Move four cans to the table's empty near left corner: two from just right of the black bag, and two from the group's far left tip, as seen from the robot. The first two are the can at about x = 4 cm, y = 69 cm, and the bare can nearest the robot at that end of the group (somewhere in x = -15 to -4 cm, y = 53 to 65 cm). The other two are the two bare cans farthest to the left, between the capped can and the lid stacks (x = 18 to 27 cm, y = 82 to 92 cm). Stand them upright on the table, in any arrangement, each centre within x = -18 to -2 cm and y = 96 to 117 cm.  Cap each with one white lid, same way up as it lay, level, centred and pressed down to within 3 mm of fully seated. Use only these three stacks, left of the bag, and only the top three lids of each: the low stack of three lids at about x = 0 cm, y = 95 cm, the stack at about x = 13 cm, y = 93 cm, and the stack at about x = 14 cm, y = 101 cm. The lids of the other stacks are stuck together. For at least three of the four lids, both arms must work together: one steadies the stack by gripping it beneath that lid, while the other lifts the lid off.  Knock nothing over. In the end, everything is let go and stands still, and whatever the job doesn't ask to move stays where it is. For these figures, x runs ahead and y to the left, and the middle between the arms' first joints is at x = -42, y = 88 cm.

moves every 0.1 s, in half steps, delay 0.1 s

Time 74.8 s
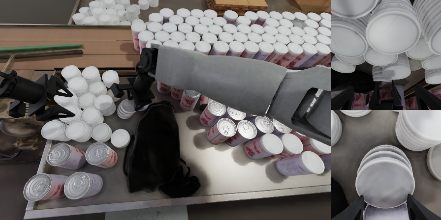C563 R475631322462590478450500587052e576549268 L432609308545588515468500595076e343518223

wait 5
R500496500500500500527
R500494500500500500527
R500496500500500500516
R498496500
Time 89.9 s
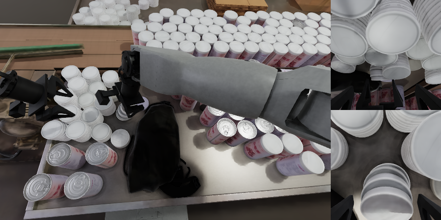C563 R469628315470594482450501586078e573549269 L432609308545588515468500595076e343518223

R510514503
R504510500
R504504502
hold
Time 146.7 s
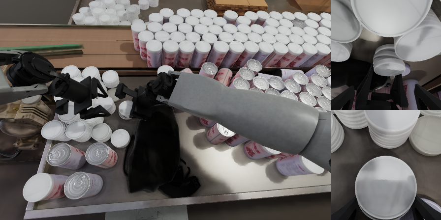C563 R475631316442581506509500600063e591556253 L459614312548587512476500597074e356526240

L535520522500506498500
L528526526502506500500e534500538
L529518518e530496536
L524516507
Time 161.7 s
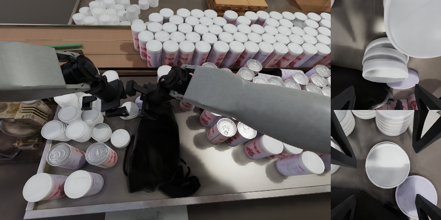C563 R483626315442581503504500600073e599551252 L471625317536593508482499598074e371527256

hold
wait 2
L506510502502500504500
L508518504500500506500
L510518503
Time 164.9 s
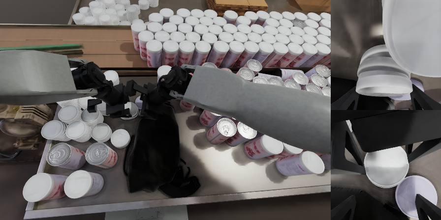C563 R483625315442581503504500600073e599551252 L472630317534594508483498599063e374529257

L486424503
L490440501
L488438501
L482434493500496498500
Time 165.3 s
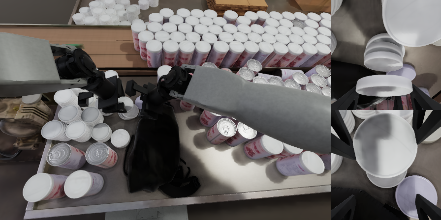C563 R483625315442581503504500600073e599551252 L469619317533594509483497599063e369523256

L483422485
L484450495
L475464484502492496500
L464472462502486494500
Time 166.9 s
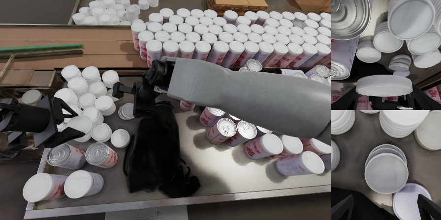C563 R479625316458591503494494600078e592548260 L444602288540588524453497588063e339518215

R478492503505492490500 L461498458498486496500
R482492503504494492500 L464496460500488496500
R492500504502496492500 L470494458502488492500
R494504502502496492500 L469490452501486490500
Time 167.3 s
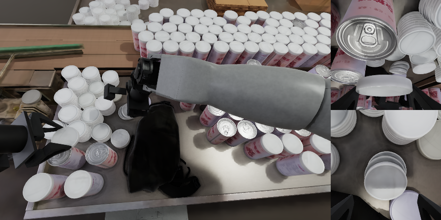C563 R476624316465594503488492599078e588546265 L438602278541586529445498584063e335514202

R494502504502498494500 L462496460500486496500e486480435
R488506499 L474508474500492498500e493494455
R488510499500498496500 L487518477500494496500
R492514500 L494524474
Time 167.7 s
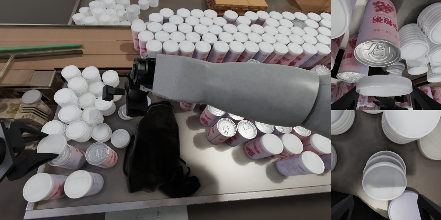C563 R475625316468595504487491599078e586545266 L432601273542585533439499579063e332510193

R494512498 L491522477
R496504500 L494512496
L500510502
L500512504
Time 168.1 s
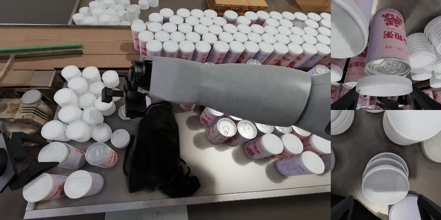C563 R474627316470595504486492599078e584545267 L431605269542585532439500579063e332511191

L502512504
L504510504
L504504504
hold
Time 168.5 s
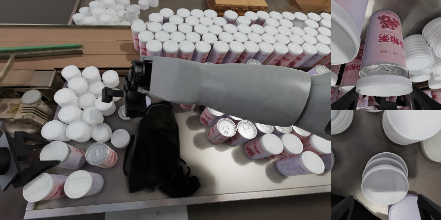C563 R474627316470595504486492599078e584545267 L431607270542585533439500579063e332512191

L502498502
hold
hold
R498512500 L502506502
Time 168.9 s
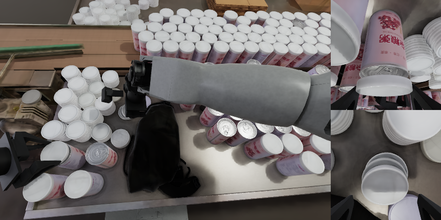C563 R474627316470595504486492599078e584546267 L431607270542585533439500579063e332512191

R498520500 L504514500
R498518500 L504514502
R498518496 L504512498
R498518498 L502512500
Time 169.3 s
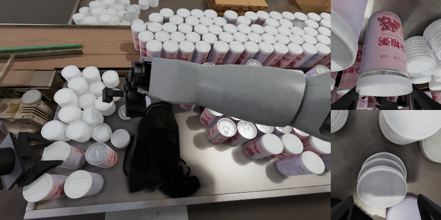C563 R474629317470595504486491599078e583546267 L431609271542584533438500579063e333513192

R498518498 L500512500
R498518496 L498512500
R498518496 L496514498
R500516496 L496512496
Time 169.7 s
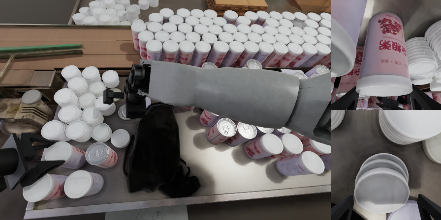C563 R474632317470595504486491599078e582547266 L431611271543584533438500579063e333514193

R500510496 L498508498
R500504496 L498504498
L498504498
L498504498
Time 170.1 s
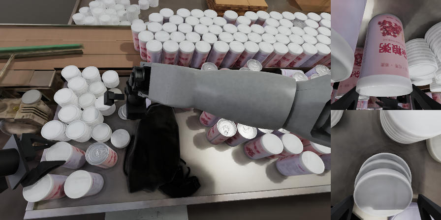C563 R474633317470595504486491599078e582548266 L431611271543584534438500579064e333514193

L498504498
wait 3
R500502500500500500495 L500502498500498500514
R500500500500500500495 L500502498500498500512
R500500500500500500494 L500502498500500500507
R500500500500500500494 L502496502
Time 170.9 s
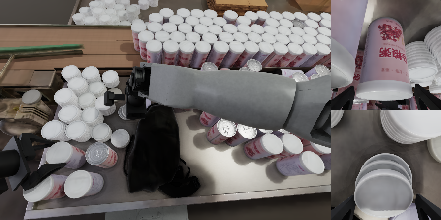C563 R474633317470595504486491599073e582548266 L431612270542584534438500578074e333514193

R500500500500500500494 L502496504
R500500500500500500494 L500496502
R500500500500500500494
R500500500500500500494
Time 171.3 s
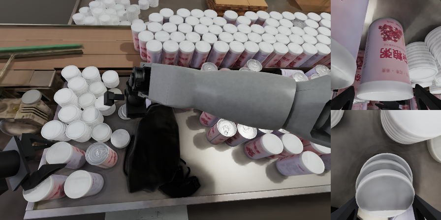C563 R474634317470595504486491599065e582548266 L431613270542584534438500578074e333514193

R500500500500500500494
R500500500500500500495
R500500500500500500495
R500500500500500500507 L500474500
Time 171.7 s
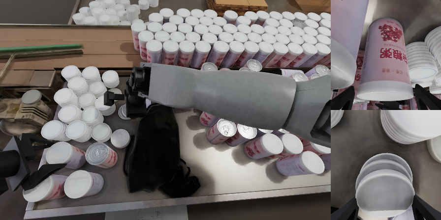C563 R474633317470595504486491599064e582548266 L431613270542584534438500578074e333514192

L500448500
R500496500 L499442524498504502500
R500490500 L492448558500508504500
R500488500 L494462566502510504500
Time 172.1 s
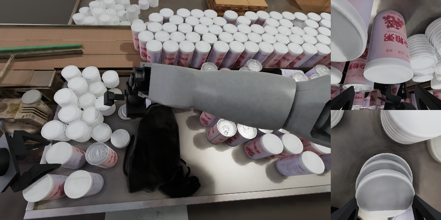C563 R474633317470595504486491599064e582548266 L431605271542585531440501580074e332512192

R500488502500500496500 L500480568500512504500
R502492502500500494500 L500496572498512506500
R502490506500500492500 L501504582498514506500
R498488506 L507500557500510504500
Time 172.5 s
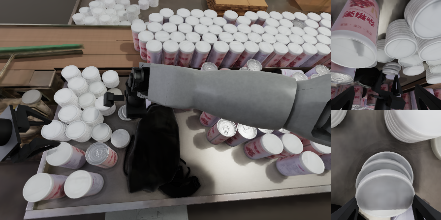C563 R475633316473596504486492599064e581548266 L430602284542587526447500585074e334514200

R494488506500500496500 L509502557500508504500
R496490506498500494500e488500505 L508510561498512504500
R498490504498500492500e486500507 L507516579498514506500
R494492502 L512506559500510504500
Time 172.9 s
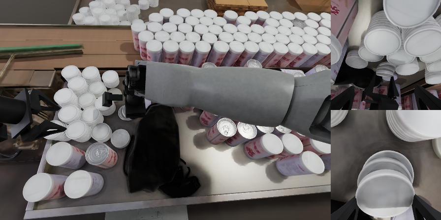C563 R475632316477597502485494599064e580547268 L430604296541588522453500588074e338517210

R496492504500500494500 L517506551500508504500
R498492504500500492500 L515512543498510504500e523496557
R496490506500500494500 L507518551500508506500e522492559
R494490506500500496500 L513508547500508502500
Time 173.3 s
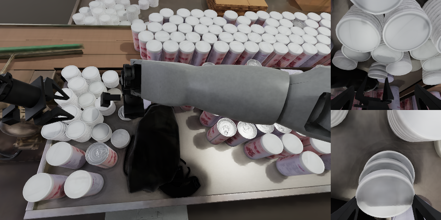C563 R474632315481598502485495599064e578546269 L432607304539590517459501591074e342519220

R500492506 L517492549502506500500
R500492508 L510492533
R500494506500500496500 L505502516500504500500
R500494504e492506500 L503506512
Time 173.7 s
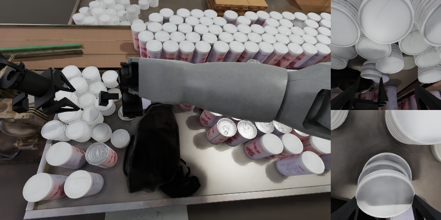C563 R474631316482598502485495599064e577546270 L435606312540590517462499592074e345519227

R498492504500500496500e490506499 L501508516500504502500
R496494502 L505506514e511490525
R500502494498500494500 L511504513e511490525
R502504494496500494500 L509496521500504500500
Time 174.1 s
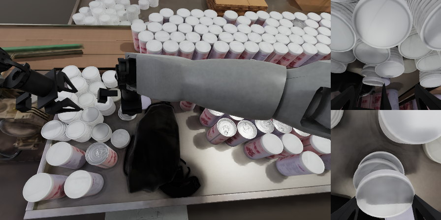C563 R474629317484599503485495599064e576546270 L434610313539591514464501593074e346519230

L506492526
R500496504 L503496514
R502496504 L504498502
hold
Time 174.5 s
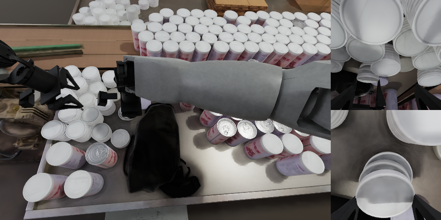C563 R474630316486599501485497599064e575546270 L435609316539591514465500594074e348518233

hold
hold
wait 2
R498500498506500498500
R496500496510500499500
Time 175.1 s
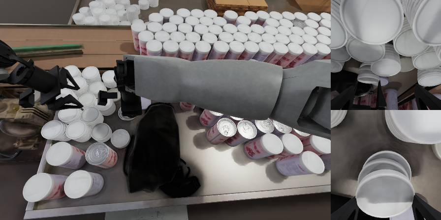C563 R474630316487599502485496599064e575546270 L435609316539591514465500594074e348518233

R494502492512500499500
R495502488512500499500
R497508488512502499500
R497508486510502499500
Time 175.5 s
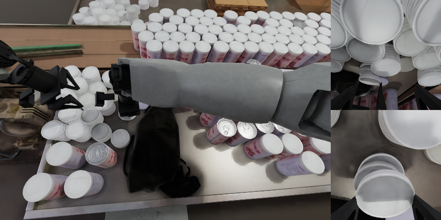C563 R472629317488599511485487598064e575547270 L435609316539591514465500594074e348518233

R499510488508500498500
R500510492e503522482
R502508496e503518484
R503510490
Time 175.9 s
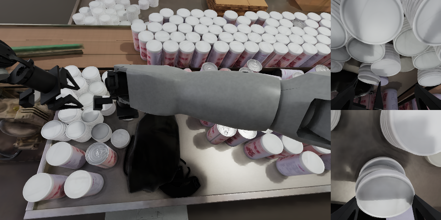C563 R471629316488598517485481597064e575549268 L435609316539591514465500594074e348518233

R503510488
R502506494
R504504500
hold
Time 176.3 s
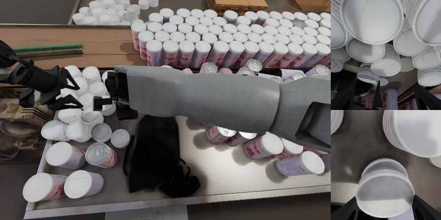C563 R471630315488598516485482597064e575550267 L435609316539591514465500594074e348518233

hold
hold
hold
hold
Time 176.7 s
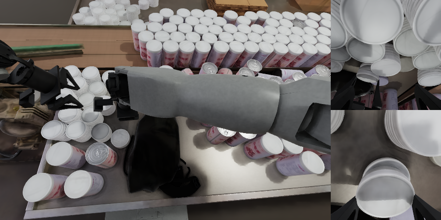C563 R472630315489598516485482597064e575550267 L435609316539591514465500594074e348518233

hold
R502504498
R504508498
R504510498
R500510500
R498506502
R498502502
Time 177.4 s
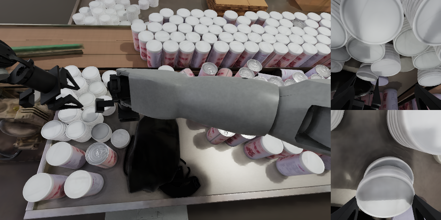C563 R473632315489598516485482597064e576551266 L435609316539591514465500594074e348518233

hold
R496500500
R496500500
hold
R500502502
R498504502
R498504506
R498502508
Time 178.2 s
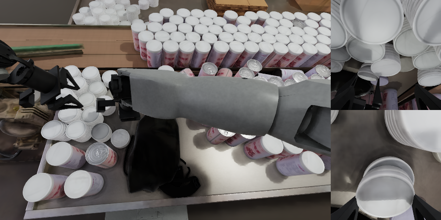C563 R473633315489598516485482597064e576551266 L435609316539591514465500594074e348518233

R495500510
R497500512
R497500514
R497502512
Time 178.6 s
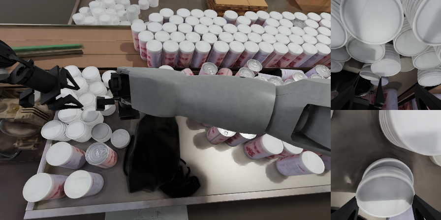C563 R472633317488598516486482597064e575551267 L435609316539591514465500594074e348518233

R500500508e496506496
R500500504e498506496
hold
hold
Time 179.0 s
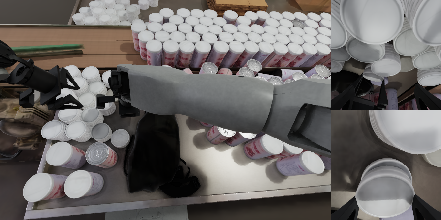C563 R472632319489598517485481597064e574552267 L435609316539591514465500594074e348518233

hold
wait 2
R498500498502500500514
R500500500502500500507
hold
